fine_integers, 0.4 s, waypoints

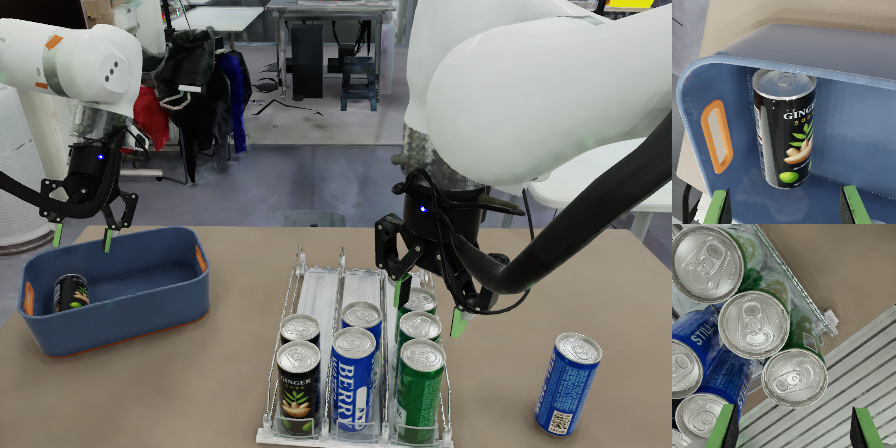R 278 -87 199, -1 0 -100, -65 -76 1, 65. L 536 426 121, -46 18 -87, 39 -84 -38, 64. Camera -153 20 558, 87 -1 -49, 0 -100 1
27793,-8681,19905,29447,-10843,-77,6460,53642,42582,12050,-26922,-6941,5947,6371

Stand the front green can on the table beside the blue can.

27650,-8684,13755,29441,-10857,-101,6513,53524,42578,12074,-26942,-6906,5971,6393
